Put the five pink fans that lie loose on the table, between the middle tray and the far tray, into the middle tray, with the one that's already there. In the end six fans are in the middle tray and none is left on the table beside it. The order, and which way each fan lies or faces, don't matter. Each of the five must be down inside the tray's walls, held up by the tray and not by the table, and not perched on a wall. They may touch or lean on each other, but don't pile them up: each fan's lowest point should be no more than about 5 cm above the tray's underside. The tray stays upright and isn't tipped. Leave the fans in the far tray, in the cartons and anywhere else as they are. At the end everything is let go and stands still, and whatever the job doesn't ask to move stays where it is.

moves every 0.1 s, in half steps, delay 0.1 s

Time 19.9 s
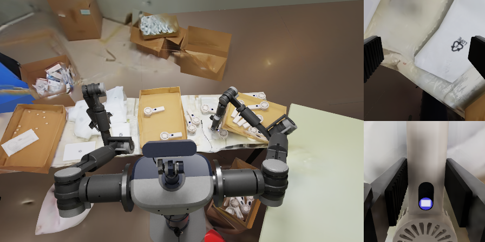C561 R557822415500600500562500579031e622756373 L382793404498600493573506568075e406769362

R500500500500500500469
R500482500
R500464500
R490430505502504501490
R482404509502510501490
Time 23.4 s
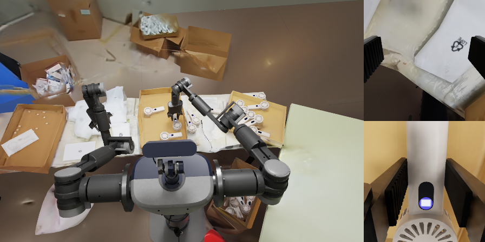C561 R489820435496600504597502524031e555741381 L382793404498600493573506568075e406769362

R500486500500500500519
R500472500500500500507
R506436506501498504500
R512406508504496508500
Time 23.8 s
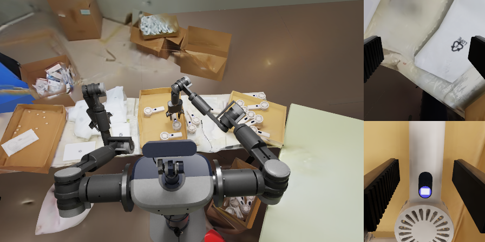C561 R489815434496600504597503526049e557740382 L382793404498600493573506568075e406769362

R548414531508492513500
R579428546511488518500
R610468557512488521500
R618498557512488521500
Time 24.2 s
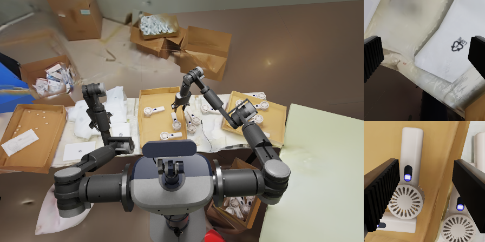C561 R498798440484598509593512534049e572741386 L382793404498600493573506568075e406769362

R607534547507492517500
R590558539504494514500
R554558521502498507500
R523546506
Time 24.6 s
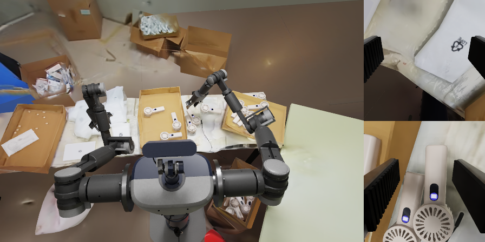C561 R519806450471595512588521541049e594750383 L382793404498600493573506568075e406769362

R505524498
R501506498
hold
hold
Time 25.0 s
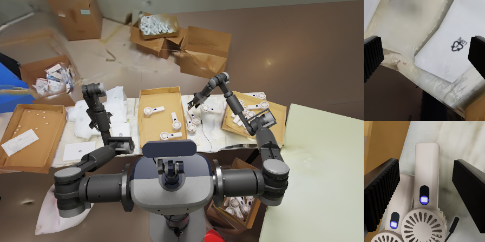C561 R518808450470595513588522542049e595752382 L382793404498600493573506568075e406769362

hold
R502504501
R502510501
R497514501
R495518502
R495520502
R496520501
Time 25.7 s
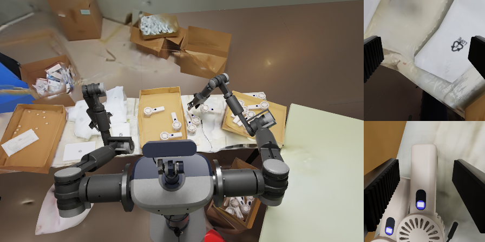C561 R518811451471595513588522541049e595753382 L382793404498600493573506568075e406769362

R494520500
R494520500
R494520500
R493520502
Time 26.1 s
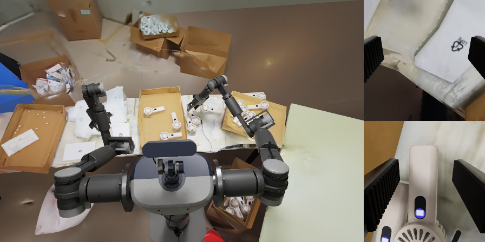C561 R517815451471595513588522541049e594754381 L382793404498600493573506568075e406769362

R493520502
R493518502
R494518500
R494520500
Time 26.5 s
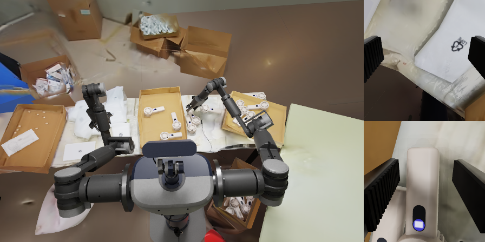C561 R516819452471595513588522541049e593755380 L382793404498600493573506568075e406769362

R494516500
R496512499
R498506499
hold
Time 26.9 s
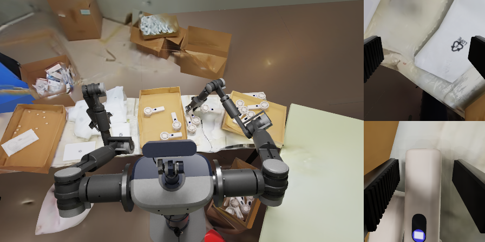C561 R515822452471595513588522541049e592756380 L382793404498600493573506568075e406769362

hold
hold
R500500500499500502460
R500500500499500502460
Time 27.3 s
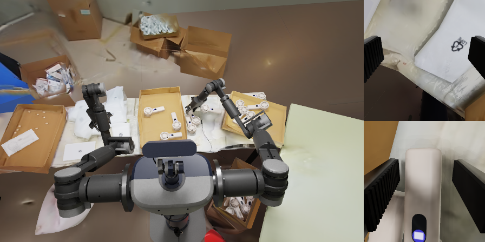C561 R515822452470595513588522541044e592756380 L382793404498600493573506568075e406769362

R500500500500500500461
R500500500500500500465
R500500500500500500465
R500500500500500500465
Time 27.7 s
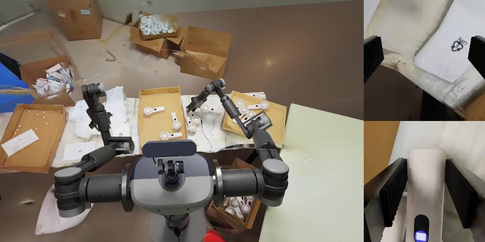C561 R515822451470595512588522542035e592756380 L382793404498600493573506568075e406769362

R502482501
R505464504
R502430507503502499490
R499402508505504498490
R487420506504504499490
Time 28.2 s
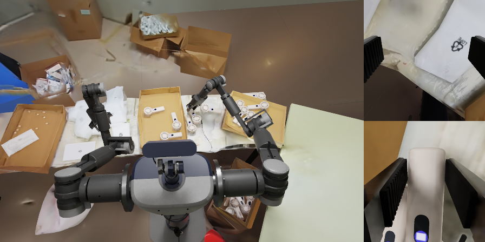C561 R515813451471595512589521541035e592753382 L382793404498600493573506568075e406769362

R478450501504504499490
R487476500
R494494498
hold
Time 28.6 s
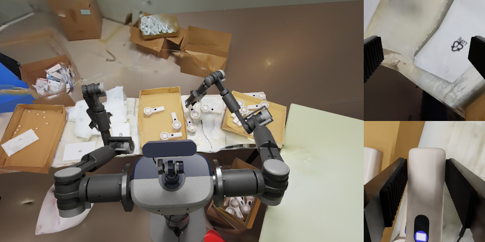C561 R513804452472595515590520539035e590749384 L382793404498600493573506568075e406769362

hold
R494486498
R488472498
R447470488505504498490
R408474479508508494490
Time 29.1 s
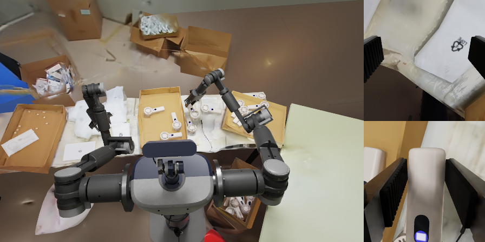C561 R511801451473595516591519538035e588748385 L382793404498600493573506568075e406769362

R376486468511508493490
R366496465511512493490
R366510460509510492490
R362520459511508493490
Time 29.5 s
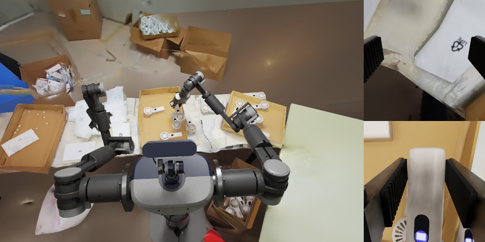C561 R488799446481595526595511530035e570746383 L382793404498600493573506568075e406769362

R397540467506504496490
R429560474503502497490
R467568485
R491566490
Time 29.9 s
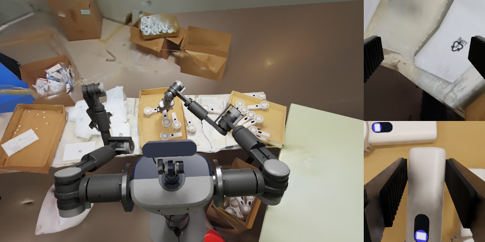C561 R470808442485594532596507526035e553745378 L382793404498600493573506568075e406769362

R499550497
R501534496
R501516498
R500506500e502494505
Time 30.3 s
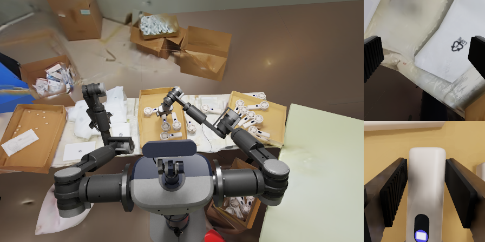C561 R469818441485594531596507526035e552749376 L382793404498600493573506568075e406769362

Re502492505
hold
hold
hold
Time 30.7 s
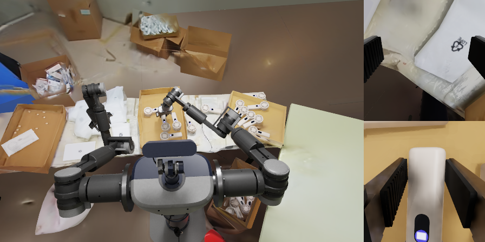C561 R468818440485594531596507527035e553748377 L382793404498600493573506568075e406769362

R500498500500500500517
R500496500500500500517
R500482500500500500516
R500470500500500500506
R518440504500496500500
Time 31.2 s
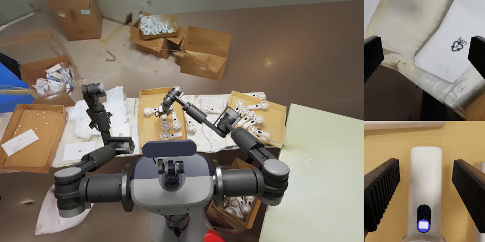C561 R469816440485594531596506527049e554747377 L382793404498600493573506568075e406769362

R536416506500490500500
R576438520503478499500
R612464526504468499500e624504534
R624484526503464499500e637510526
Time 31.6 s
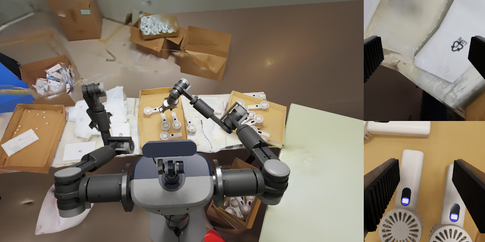C561 R479802441481594529592507540049e564745382 L382793404498600493573506568075e406769362

R630492528503462497500
R625496524503458497500
R623498525503456497500
R623502525503456499500
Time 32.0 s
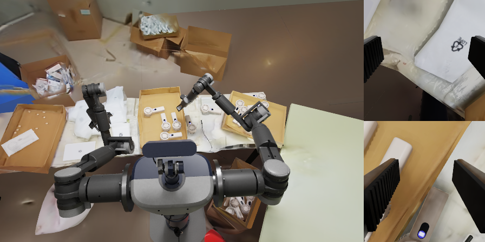C561 R503801445474594523573504568049e591746385 L382793404498600493573506568075e406769362

R619500522503456499500
R624502521503456499500
R619504522503456499500
R623510523503460499500e565494484
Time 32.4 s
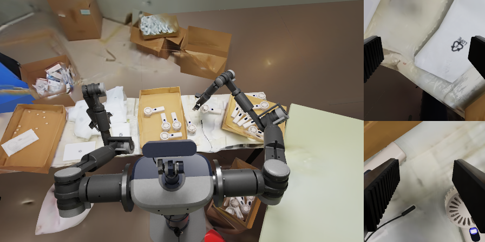C561 R526801448467594513543502590049e610744383 L382793404498600493573506568075e406769362

R624512521503464499500e556496483
R610524519502470501500
R604540517500476500500
R567542508498486499500
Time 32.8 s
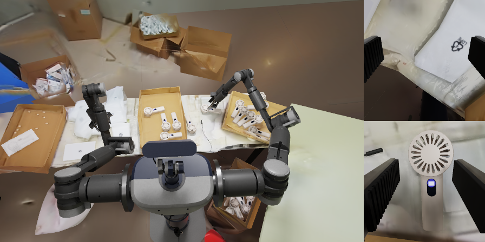C561 R550804452465593506515500599049e621743381 L382793404498600493573506568075e406769362

R530536504498494499500
R508520501
R501506498
hold
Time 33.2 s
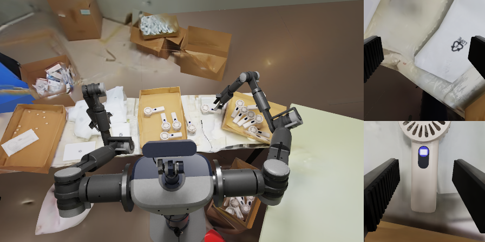C561 R557810453465594503511501599049e623743379 L382793404498600493573506568075e406769362

hold
R499508497
R498516495
R497520497
R499520497
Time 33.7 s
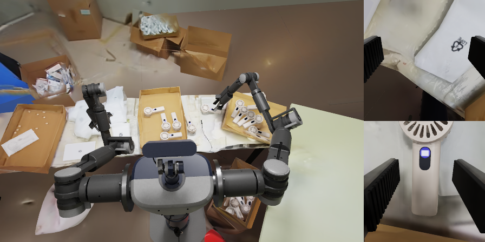C561 R556812453464593504511500599049e623745379 L382793404498600493573506568075e406769362

R501522498
R501522498
R501522498
R498522499
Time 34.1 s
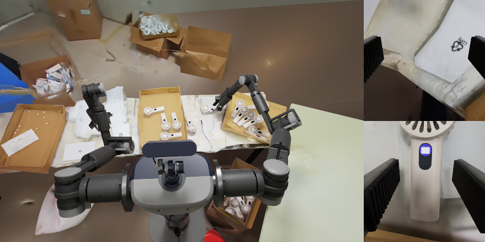C561 R556816453464593504511500599049e623746378 L382793404498600493573506568075e406769362

R498522499
R499522497
R499518497
R501512498
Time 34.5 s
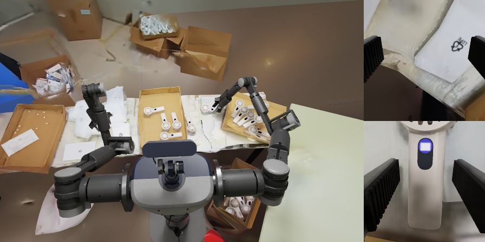C561 R556821453464593504511500599049e622748377 L382793404498600493573506568075e406769362

R500506500
hold
hold
hold
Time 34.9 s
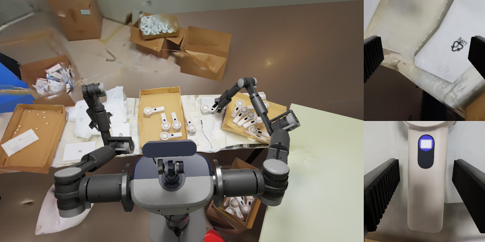C561 R556821453464593504511500599049e622748377 L382793404498600493573506568075e406769362

R500500500500502500460
R500500500500502500460
R500500500500500500462
R498500499500500500466
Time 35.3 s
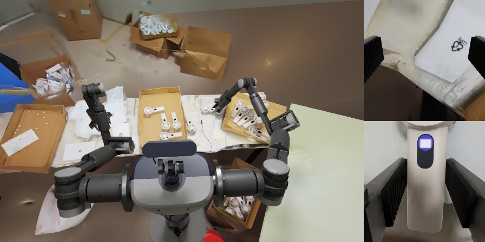C561 R556822453464593504512500599034e622749377 L382793404498600493573506568075e406769362

R500500500500500500466
R500500500500500500466
R500482500
R500462500
R490430503502504501490
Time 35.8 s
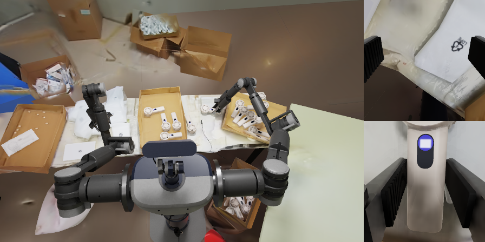C561 R556820452465594503511501599034e622748378 L382793404498600493573506568075e406769362

R484406505502506501490
R477424507502506501490
R475454511502506501490
R484478505
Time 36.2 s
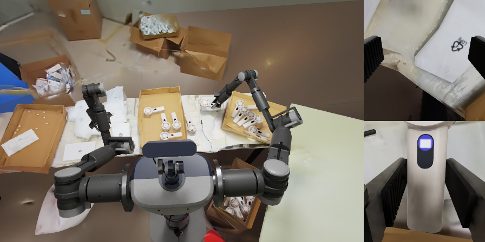C561 R553805453465593505516501599034e623743380 L382793404498600493573506568075e406769362

R494494500
hold
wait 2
R493484502
R487468502500502500490
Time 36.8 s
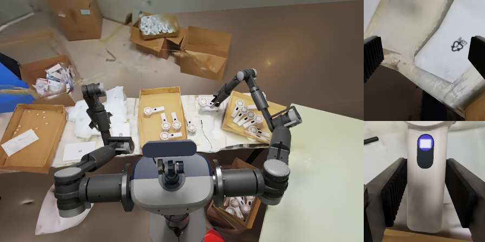C561 R551804453465593505517501599034e621742381 L382793404498600493573506568075e406769362

R444468510501508503490
R404476516501512503490
R373486514502514501490
R362494514502518501490
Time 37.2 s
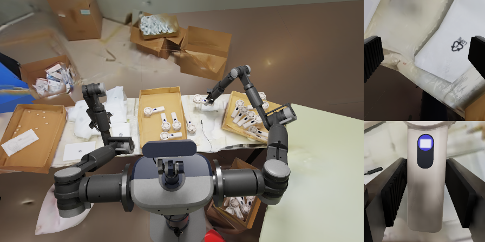C561 R538798455465593509525500597034e613740384 L382793404498600493573506568075e406769362

R356498512501520503490
R358498513501522503490
R356496512501522503490e379498507
R359496511501522503490e375492502
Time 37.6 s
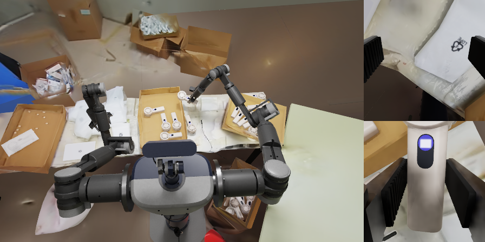C561 R511798460467593516542499591034e592739388 L382793404498600493573506568075e406769362

R358506508501520504490
R360514509501518503490
R404548503500514500490
R444576496499508502490
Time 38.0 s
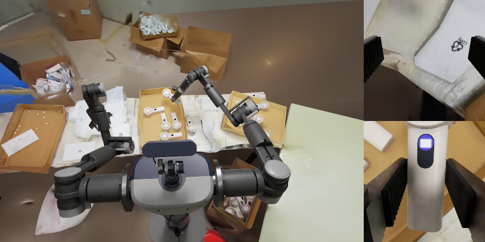C561 R484801464468592523556499583034e569737387 L382793404498600493573506568075e406769362

R477582494499506502490
R492576491
R498552495
R499536496
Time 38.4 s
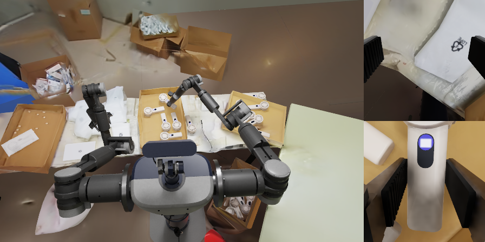C561 R480817463468592524560500580034e563741384 L382793404498600493573506568075e406769362

R501516498
R501504498
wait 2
R500500500500500500518
R500498500500500500518
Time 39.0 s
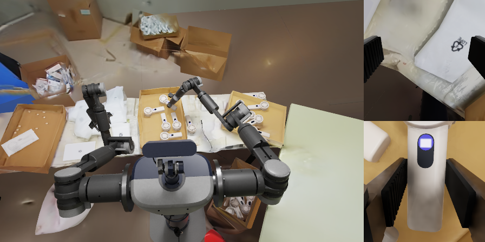C561 R480819463468592524559500580034e562742384 L382793404498600493573506568075e406769362

R500484500500500500517
R500470500500500500506
R514442484499500497500
R528418467
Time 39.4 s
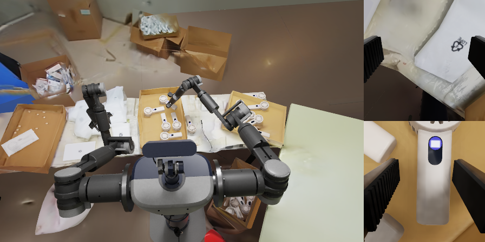C561 R480813461469592522559500580049e566742384 L382793404498600493573506568075e406769362

R556432441498496495500
R580456415496494492500
R589478406497494490500
R591490402495494490500
